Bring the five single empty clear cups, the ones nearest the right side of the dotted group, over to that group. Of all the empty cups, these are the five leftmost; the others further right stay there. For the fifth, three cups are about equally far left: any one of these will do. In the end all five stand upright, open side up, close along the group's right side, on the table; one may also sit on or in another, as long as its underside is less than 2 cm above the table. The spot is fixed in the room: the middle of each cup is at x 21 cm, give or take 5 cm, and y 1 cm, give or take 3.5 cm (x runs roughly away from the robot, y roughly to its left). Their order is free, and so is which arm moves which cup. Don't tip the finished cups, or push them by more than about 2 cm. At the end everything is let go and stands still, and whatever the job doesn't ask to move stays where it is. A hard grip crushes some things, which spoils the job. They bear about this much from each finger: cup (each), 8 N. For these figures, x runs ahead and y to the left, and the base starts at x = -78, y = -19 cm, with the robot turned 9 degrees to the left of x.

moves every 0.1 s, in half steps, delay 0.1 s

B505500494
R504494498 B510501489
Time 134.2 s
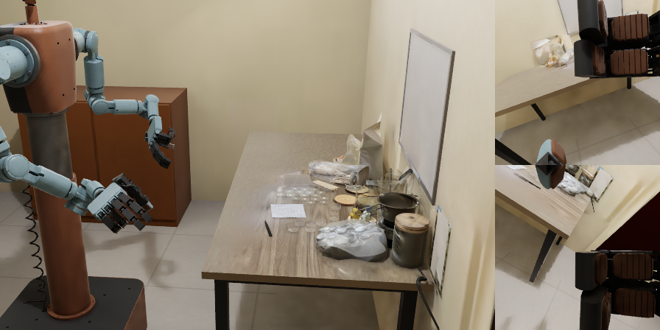C520 R429668592569570519485489598145e333636608 L421685803585543531529512405147e339640821 E500539

R504492496 B515501485
R504494498 B518501483
R504496498 B519501482
R504496498 B519502481
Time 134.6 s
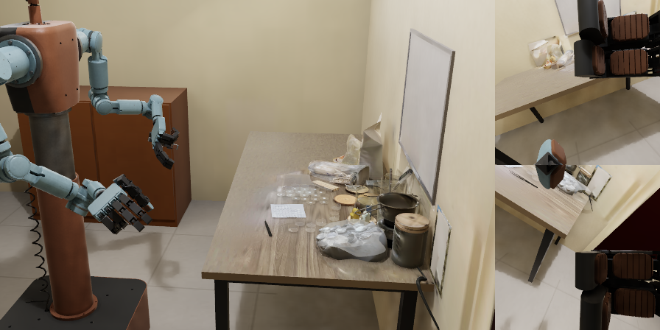C520 R429668589569570517488489599145e334636608 L427685800586543529526512404147e345640821 E500539

B519502481
B519502481
B519502481
B519502481
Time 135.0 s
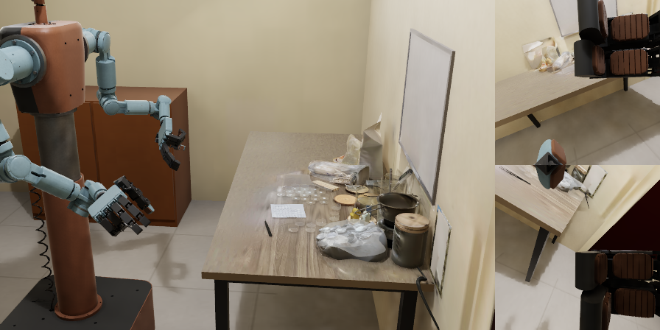C520 R430668585570570514491489599145e335636607 L435685796587543526523512403147e354640820 E500539

B519502481
B519502481
B519502481
B519502481
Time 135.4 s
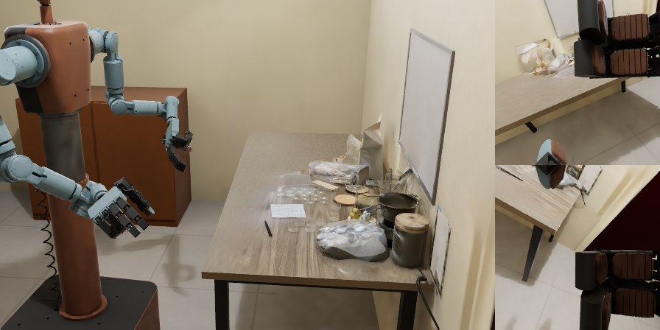C520 R430668582570570512494489599145e336636607 L442685792587543523520512403147e361640819 E500539

B518502481
B518502481
B518501480
B519501480
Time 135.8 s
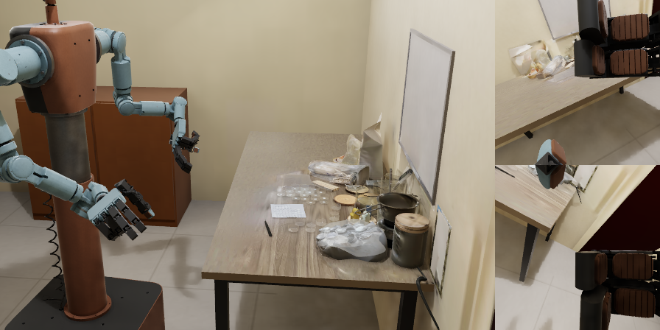C520 R430668578571570510498489599145e337636607 L450685788588543520516512402147e370640817 E500539

B519501481
B519501481
B519501481
B519500481
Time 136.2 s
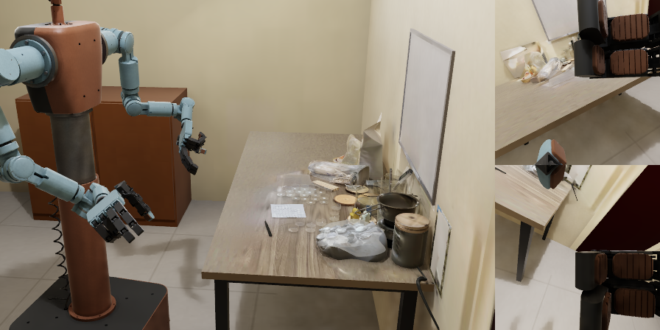C520 R430668574571570507502489599145e338636606 L458685782589543516512512401147e380640815 E500539

B519500481
B519500481
B519500481
B519500481
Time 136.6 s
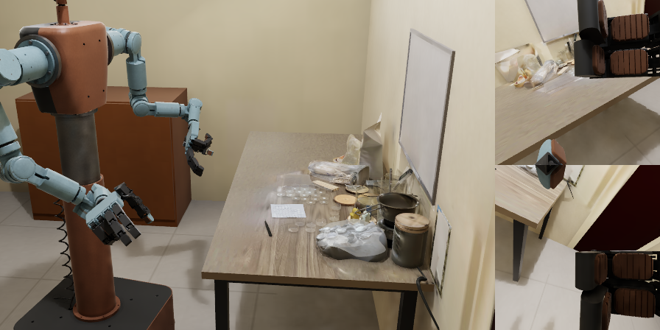C520 R430668570571570504505489599145e339636605 L465685777590543513508512401147e388640813 E500539

B519500481
B519501480
B519501480
B519501481
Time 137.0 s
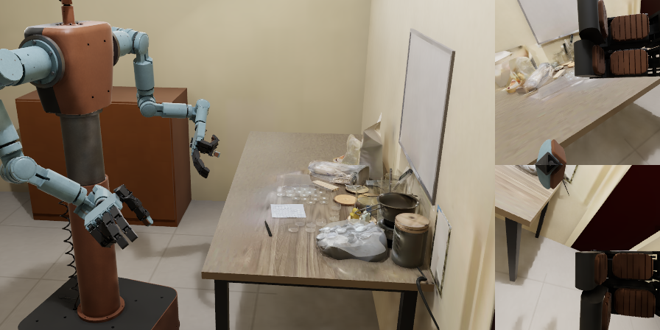C520 R430668567571570502509489599145e340636605 L472685773590543510505512401147e396640811 E500539

B519500481
B519500481
B519500481
B519500481
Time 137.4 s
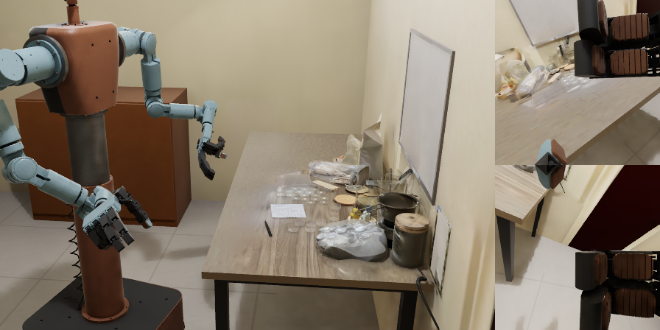C520 R429668563571570499512489599145e341636604 L479685767590543507502512401147e404640808 E500539

B519501481
B519501481
B519501480
B519500481
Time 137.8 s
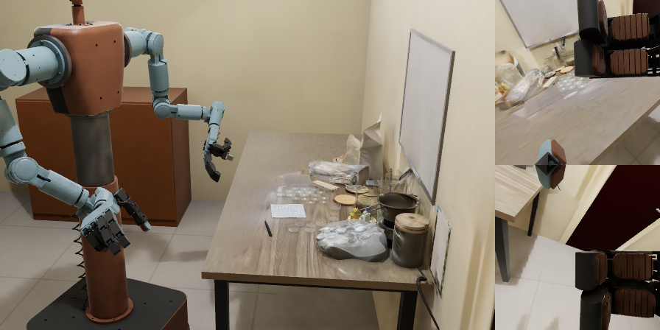C520 R428668559571570497516489598145e342636603 L485685761590543504498512401147e412640805 E500539

B519500481
B519500480
B519501481
B520501481
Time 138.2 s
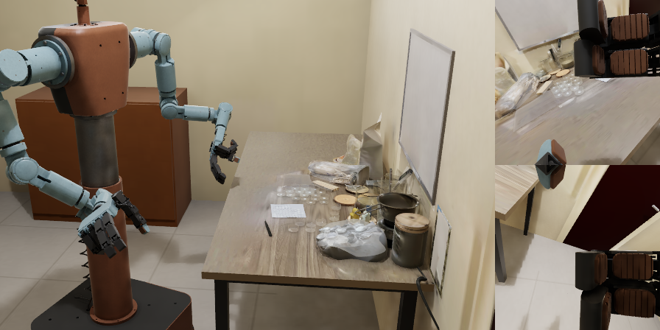C520 R427668554571570494520489597145e343636602 L493685754590543500494512401147e422640801 E500539

B520501481
B520500481
B519500481
B519500481
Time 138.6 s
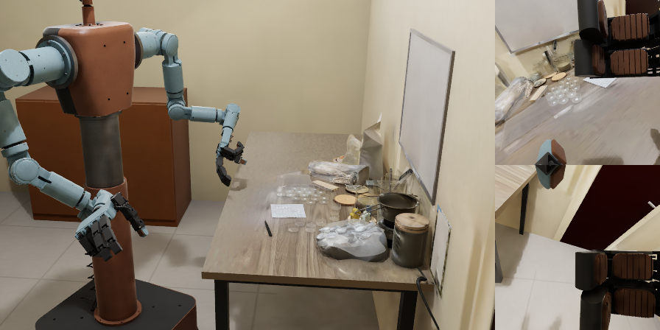C520 R427668550571570491523489597145e344636602 L499685748590543497491512401147e430640797 E500539

B519501480
B519501480
B519501481
B519501481
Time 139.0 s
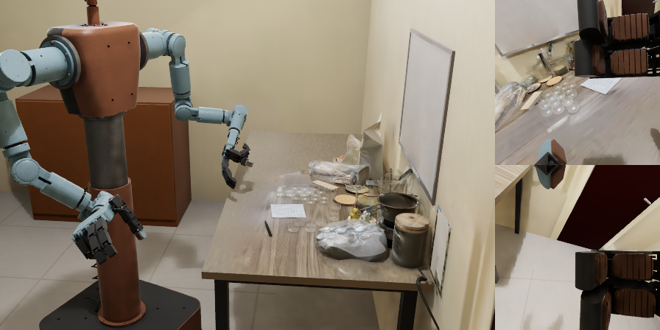C520 R426668547570570489527489596145e345636601 L505685741590543493487512402147e438640793 E500539

B519500481
B519500481
B519500481
B519501481
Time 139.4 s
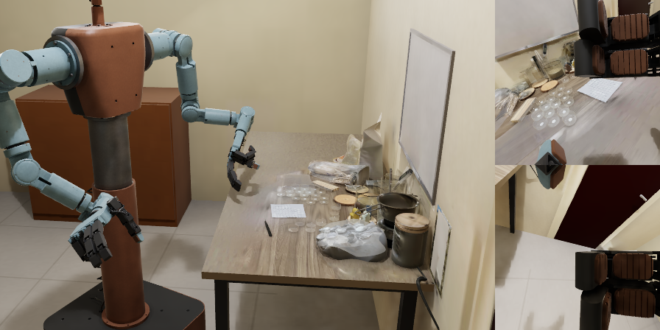C520 R425668543570570486530489595145e346636600 L510685735590543491484512402147e444640789 E500539

B519501481
B519501481
B519501481
B519501481
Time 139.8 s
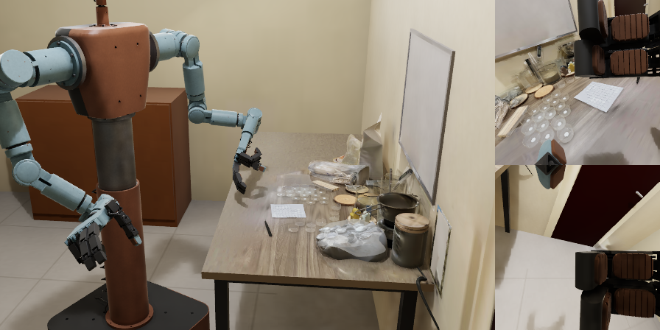C520 R423668539569570484534489594145e347636599 L516685727589543487480512403147e453640784 E500539

B520501481
B520501481
B520500481
B519500481
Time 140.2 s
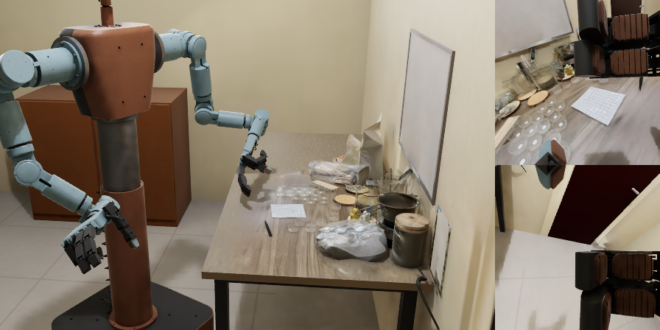C520 R422668535569570481537489592145e347636598 L522685720589543484476512404147e460640779 E500539

B519500481
B519501480
B519501480
B519501481
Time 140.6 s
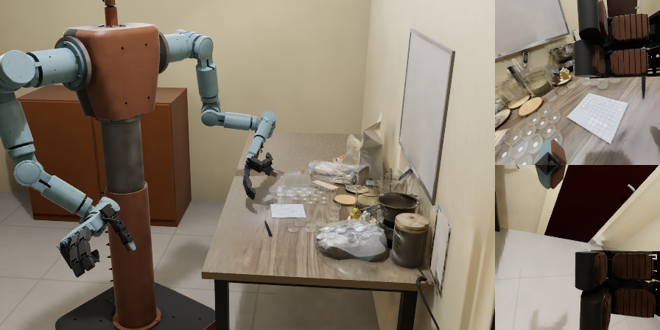C520 R420668531568570479540489591145e348636597 L527685713588543480473512405147e467640773 E500539

B519501481
B519501481
B519501481
B519501481
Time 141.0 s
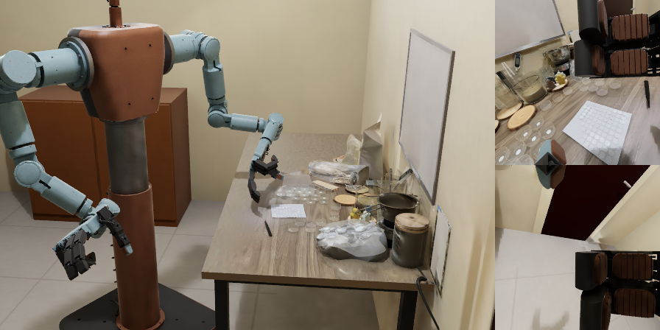C520 R418668528567570476543489589145e349636596 L531685705588543477469512406147e474640768 E500539

B519501481
B520501481
B520501481
B520501481
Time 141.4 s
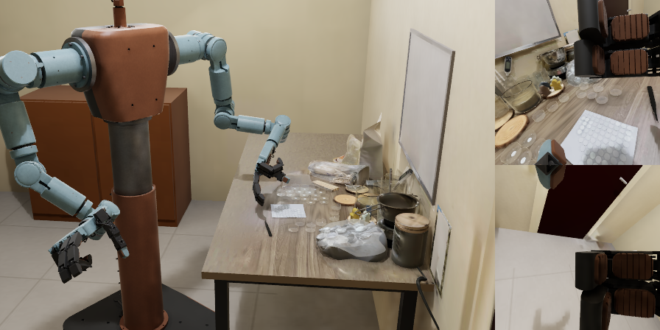C520 R417668525566570474546489588145e349636595 L535685698587543475467512407147e480640763 E500539

B519501481
B519500481
B519500481
B519501480
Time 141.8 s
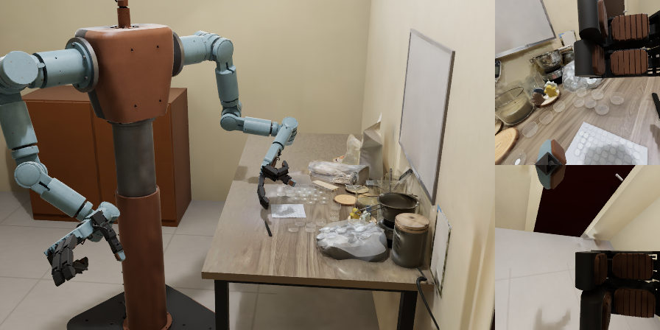C520 R415668521565570472549489586145e350636594 L540685690586543471463512408147e487640757 E500539

B519501480
B519501481
B519501481
B519501481
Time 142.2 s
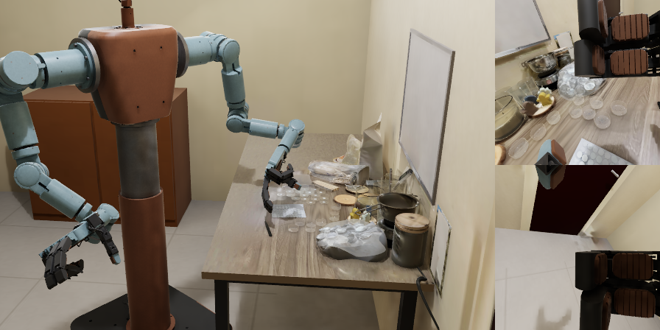C520 R413668518564570469553489584145e350636592 L544685682585543468460512409147e493640751 E500539

B520501481
B520501481
B515501486
B509501491
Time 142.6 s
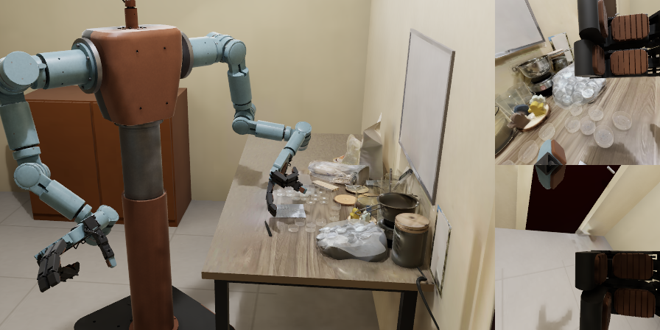C520 R410668514563570467556489582145e351636591 L548685673583543465456512411147e499640744 E500539

hold
hold
hold
hold
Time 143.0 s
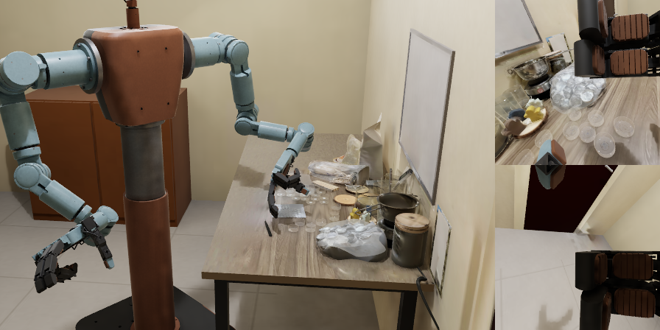C520 R410668514563570466556489582145e351636591 L548685672583543464456512411147e501640742 E501540

hold
E743533
E743533
E697512
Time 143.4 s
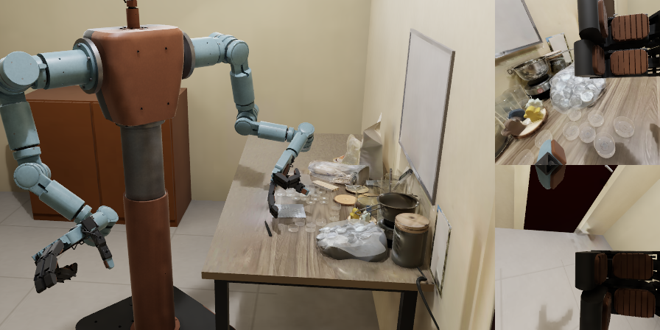C520 R410668514563570466557489582145e351636591 L548685672583543464456512411147e501640742 E514544

E627501
E556500
E512500
hold
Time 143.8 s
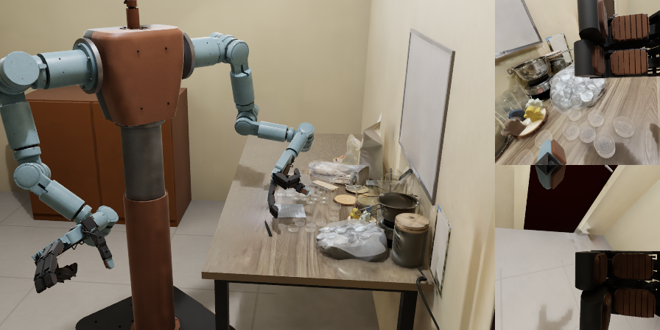C520 R410668514563570466557489582145e351636591 L548685672583543464456512411147e501640742 E548546

hold
L506498498498494502500e496500500
L522492493492478506500e486504496
L544488493484458510500e470506493
L564486502478440517500e458508491
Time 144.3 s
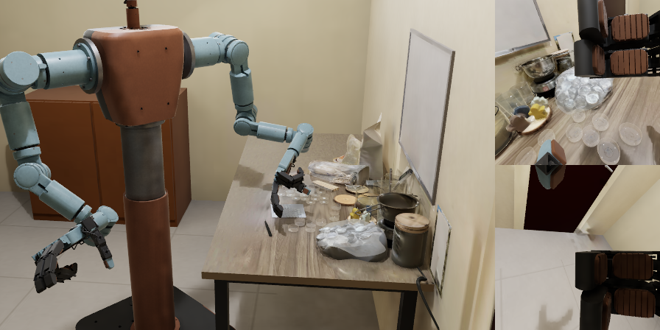C520 R409668514563570466557489582145e351636591 L554684670586544476471505404147e498641741 E549546

L579488522473424525500e450508489
L585496552471416529500e444506489
L580506582471412533500e442504489
L566518604471412535500e442502489
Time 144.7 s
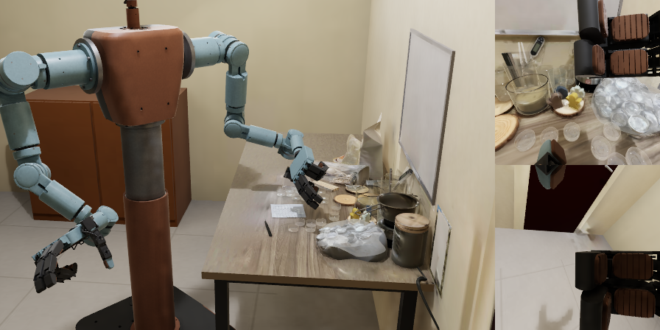C520 R409668514563570466557489582145e351636591 L570682678579560513526486405146e489642739 E549546

L547528615473420535500e448500489
L527532613477432531500e458498491
L512528592483448522500e466498493
L503518556490470514500e480498496
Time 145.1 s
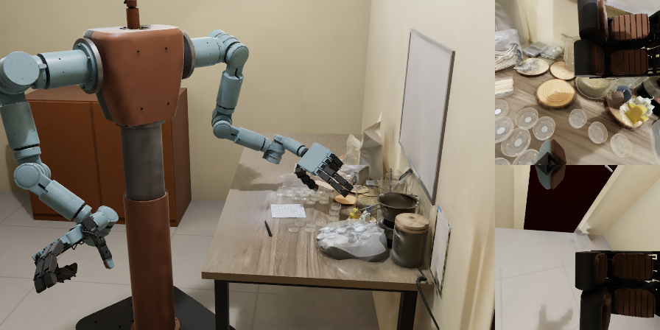C520 R409668514563570466557489582145e351636591 L580688705543582538580485442146e479642737 E549546

L500508520496490506500e494498498
hold
hold
hold
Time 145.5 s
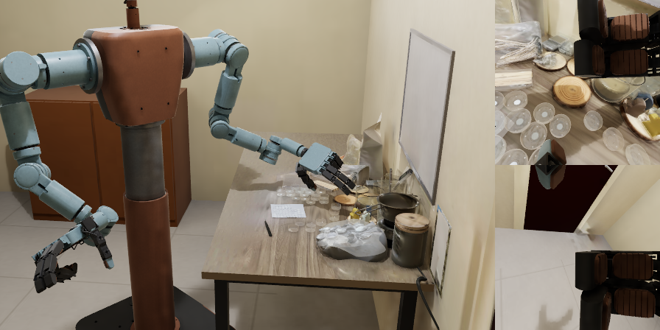C520 R410668514563570466557489582145e351636591 L580690707539584538583486446146e477642737 E549546

hold
L508506498500500500460
L514514496500500500460
L516518494500500500460
L518518494500500500460
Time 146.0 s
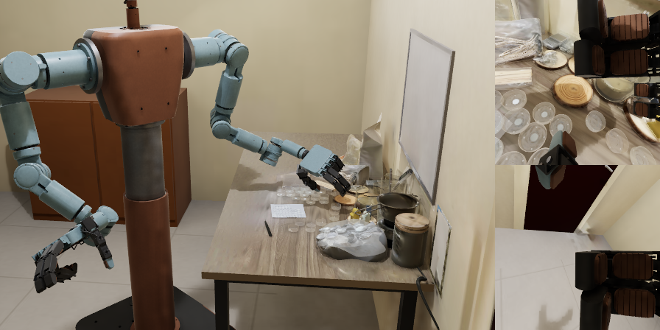C520 R410668514563570466557489582145e351636591 L582692708538584539584487447088e479642736 E549546

L516516496500500500483
L516516494500500500493
L516518494
L516518496
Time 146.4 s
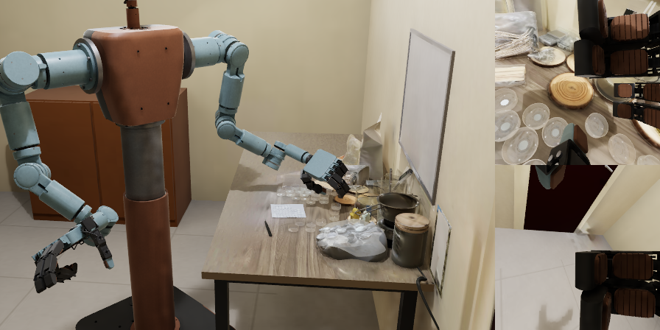C520 R410668514563570466557489582145e351636591 L586697707538584540584487447055e485642735 E549546

L514520496
L514520496
L510520496
L508522496
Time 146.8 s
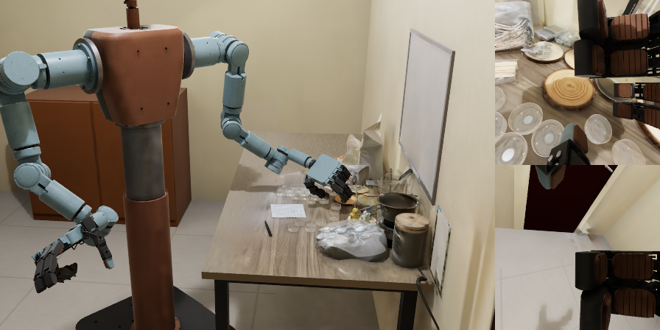C520 R410668514563570466557489582145e351636591 L588702706538584540584487447055e490642734 E549546

L504524498
L502524500
L502518500
L502512500
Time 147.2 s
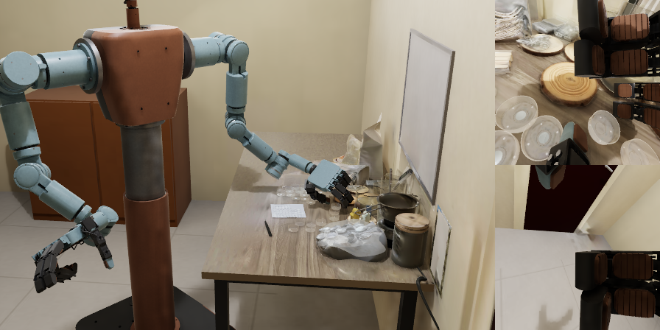C520 R410668514563570466557489582145e351636591 L589707706538584539584487447053e494641734 E549546

L500508500
L500506500
L500504500498500500482
L500500500498500500482
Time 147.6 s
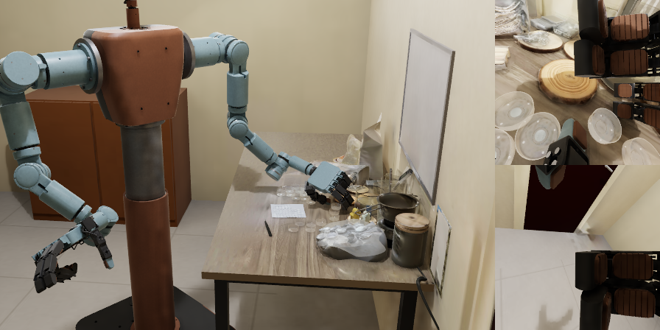C520 R409668514563570466557489582145e351636591 L589708706538584538584486447041e495641734 E549546

hold
hold
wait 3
L500490500
L500478500
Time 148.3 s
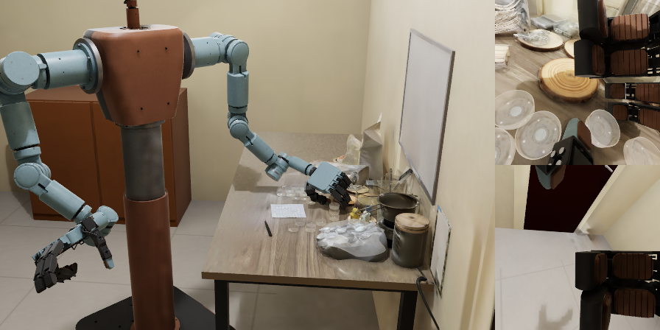C520 R409668514563570466557489582145e351636591 L589707706539584538584486447035e495641734 E549546

L502472500
L498476500
L498482502502496498500
L496494504502492500500
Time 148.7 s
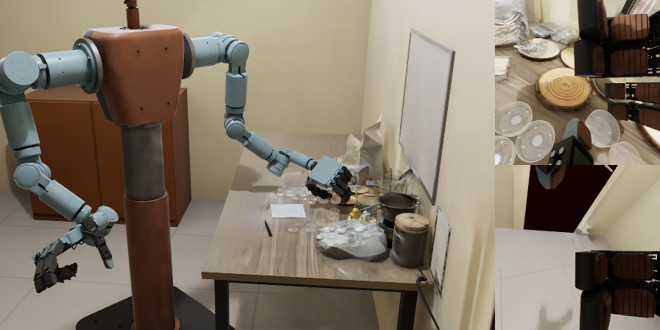C520 R409668514563570466557489582145e351636591 L589701706539584538584485448035e490641733 E549546

L492494506500484500500
L492492506500478500500
L490492504498472500500e457494465
L490492504498468500500e457488457
